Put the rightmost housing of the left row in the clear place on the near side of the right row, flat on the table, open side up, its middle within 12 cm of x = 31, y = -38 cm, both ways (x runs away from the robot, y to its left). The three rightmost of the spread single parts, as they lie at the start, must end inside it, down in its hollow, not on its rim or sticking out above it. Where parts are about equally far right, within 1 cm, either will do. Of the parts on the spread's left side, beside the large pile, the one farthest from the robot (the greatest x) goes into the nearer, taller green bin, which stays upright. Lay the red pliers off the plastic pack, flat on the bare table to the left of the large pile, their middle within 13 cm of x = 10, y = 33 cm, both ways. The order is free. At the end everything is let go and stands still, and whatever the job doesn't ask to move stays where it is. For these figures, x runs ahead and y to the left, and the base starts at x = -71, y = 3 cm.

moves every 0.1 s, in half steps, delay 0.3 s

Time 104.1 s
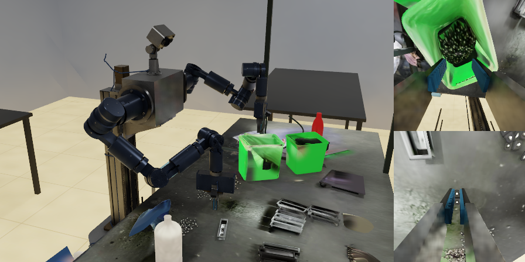C520 R523722601499600499402500521008e464673582 L581667702501600500473500404041e568628758 E500537

R512496460e505492487
R505498487e500498496
hold
hold
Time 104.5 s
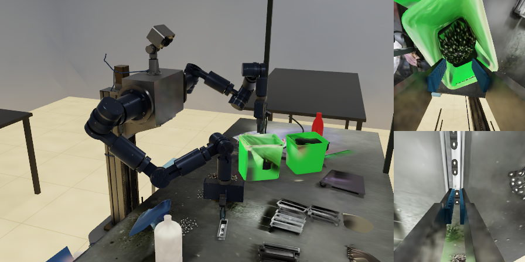C520 R529721584499600500401499517008e467670576 L581667702501600500473500404041e568628758 E500537

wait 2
R499506498
R498512494
R498514494
R496514495
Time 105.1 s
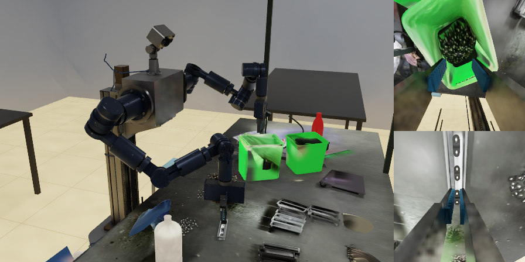C520 R530721582499600500401499517008e467670576 L581667702501600500473500404041e568628758 E500537

R499508498500498500511
R500502500500498500511
hold
hold
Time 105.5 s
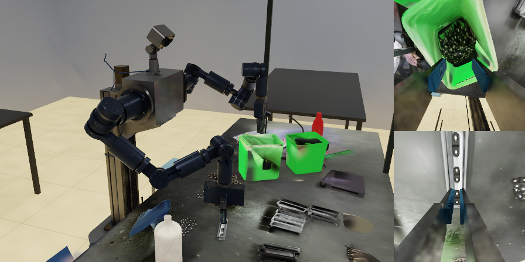C520 R530723582500600501401499517012e466671575 L581667702501600500473500404041e568628758 E500537

hold
hold
hold
hold
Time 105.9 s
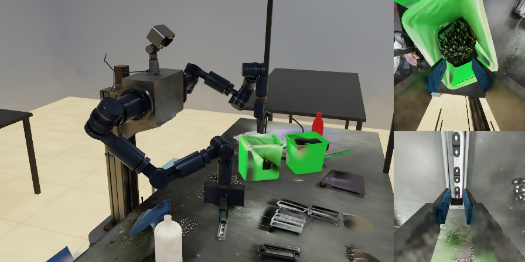C520 R530724582500600501401499516019e466671575 L581667702501600500473500404041e568628758 E500537

R500488500500500500521
R500476500500500500521
R500474500500500500505
R500474500
R500474500
R502474499
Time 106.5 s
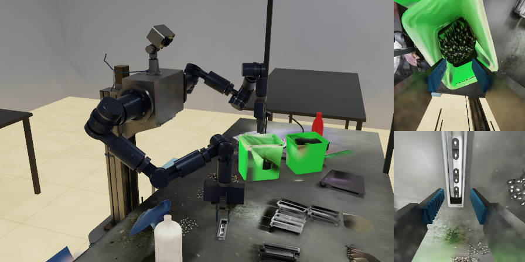C520 R529721581499600500401499516040e467670575 L581667702501600500473500404041e568628758 E500537

R502484499
R500496500
hold
hold
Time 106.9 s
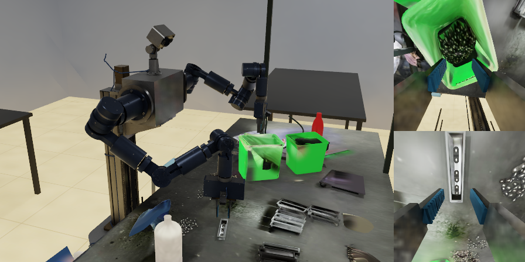C520 R529716581499600500401499516040e468668574 L581667702501600500473500404041e568628758 E500537

hold
L496500506499504503500e500502506
L486500519494512507500e502512525
L471498540488520514500e504524550
L460496560485530515500e502532573
L453494578482538514500e498534588
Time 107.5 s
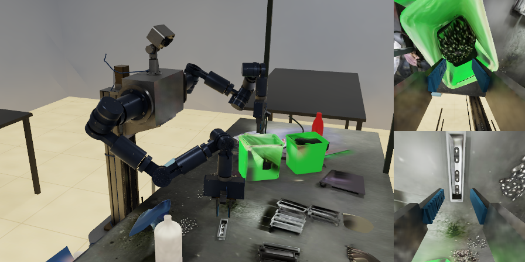C520 R529715581499600500401499516040e469668574 L579667703499600498470498405041e569629760 E500537

L446490594480542510500e490536600
L440490605482544503500e483532605
L438492611486546497500e477524605
L438496611491546493500e473516600
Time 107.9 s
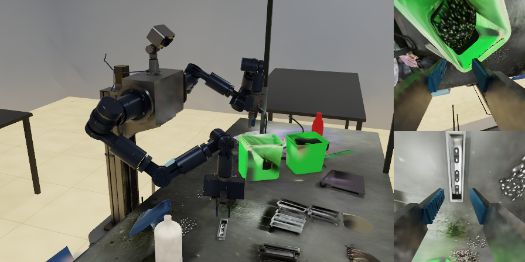C520 R529715581499600500401499516040e469668574 L570665717487598488447483417041e568635775 E500537

L442500605496542491500e470510589
L451504590501536491500e472504573
L461506568501526491500e477500553
L476504540502516495500e485500532
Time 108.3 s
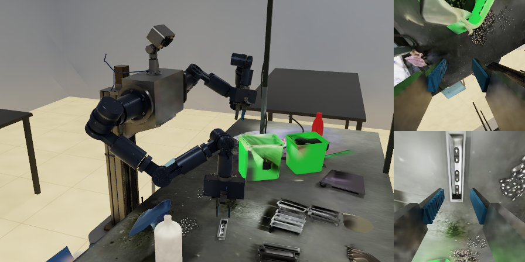C520 R529715581499600500401499516040e469668574 L556664740485597483421478443041e564640796 E500537

L491502515502506499500e496498510
hold
hold
hold
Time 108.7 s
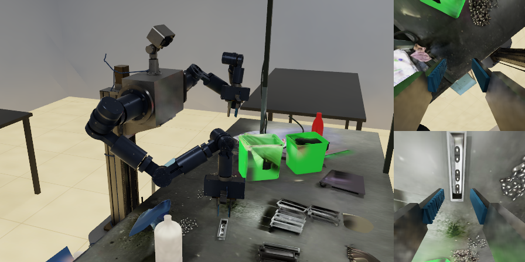C520 R530715581499600500401499516040e469668575 L549664753487598486411482457041e559640807 E500537

hold
L508504508500496500500e494502511
L525512533501486502500e475506543
L546522570503474503500e452504576
L564526606507468501500e432494598
L570520636513466495500e423476601
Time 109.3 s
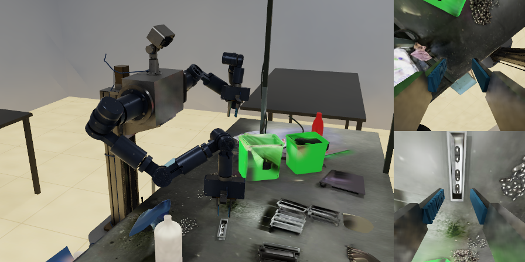C520 R529715581499600500401499516040e469668575 L551665755487598486412482455041e557640811 E500537

L566508652520470490500e426456592
L556492648523478488500e437446572
L542480621523484488500e455448549
L525484574516492491500e474464526
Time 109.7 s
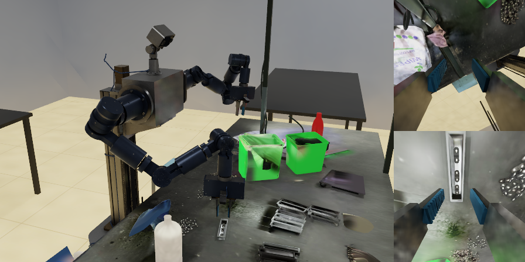C520 R529715581499600500401499516040e469668574 L565669779492599490424488436041e544638829 E500537

L509494527506498498500e489486511
L502500504
hold
hold
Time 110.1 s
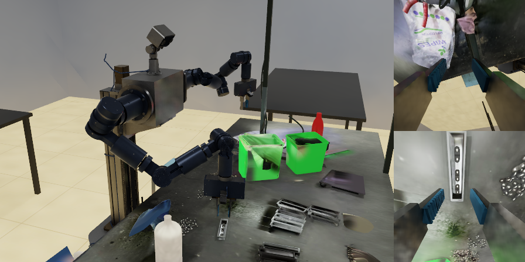C520 R529715581499600500401499516040e469668575 L572666801500600503430502429041e535629839 E500537

hold
L506502498497500499500e500504500
L520508490493502499500e503508497
L538520482486504502500e508512492
L558530478481506501500e512516488
